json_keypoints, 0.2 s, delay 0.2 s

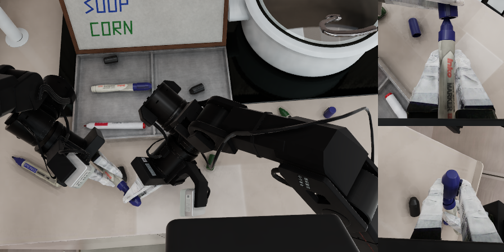R 185 133 90, -52 67 -53, -17 53 83, 18. L 226 177 83, -38 -65 -66, -69 68 -27, 16. Camera 99 39 684, 35 -1 -94, -3 -100 0
{"right": {"points": [247.5, 53.5, 154.4, 188.2, 123.3, 74.5, 181.8, 143.7, 106.2]}, "left": {"points": [271.6, 254.7, 161.8, 213.1, 189.3, 78.0, 238.0, 164.7, 87.6]}}

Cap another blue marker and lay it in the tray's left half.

{"right": {"points": [250.3, 52.8, 139.9, 195.6, 133.3, 69.0, 191.0, 142.7, 86.0]}, "left": {"points": [271.1, 254.6, 161.4, 216.9, 182.8, 81.2, 230.7, 169.4, 86.5]}}
